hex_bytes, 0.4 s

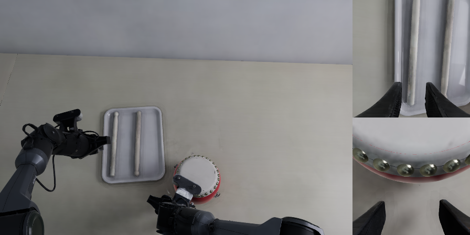R 19 895 181, 9 96 26, 89 4 -46, 58. L -224 830 347, 30 90 31, 94 -33 6, 24. Camera 944, 1 88 47, 100 -1 0

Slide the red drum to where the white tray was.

8A1817831800800800640800800800800800800BD2
